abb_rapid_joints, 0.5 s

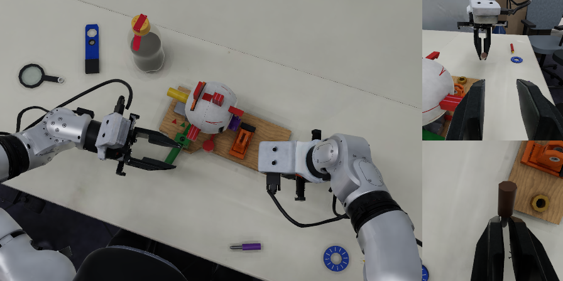R joints -97 -63 107 7 44 5 56, 291 -117 82, -7 37 -93, 97 25 3, 5. L joints -69 79 -104 -4 -80 -42 -48, 242 64 144, 8 -99 -10, -100 -8 3, 27. Camera 84 -55 941, 24 8 -97, 31 -95 0
T_ROB_R: MoveAbsJ [-97.3,-62.7,107.0,6.9,44.4,4.7,56.3], vmax, fine, tool0;
T_ROB_R: g_MoveTo 4.7;
T_ROB_L: MoveAbsJ [-69.5,78.8,-104.1,-3.8,-80.4,-41.8,-48.5], vmax, fine, tool0;
T_ROB_L: g_MoveTo 27.5;

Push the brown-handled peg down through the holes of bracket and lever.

T_ROB_R: MoveAbsJ [-96.1,-63.7,101.3,-2.9,58.5,8.9,48.2], vmax, fine, tool0;
T_ROB_R: g_MoveTo 0.0;
T_ROB_L: MoveAbsJ [-69.9,78.2,-103.9,-4.1,-80.1,-41.6,-48.1], vmax, fine, tool0;
T_ROB_L: g_MoveTo 26.9;
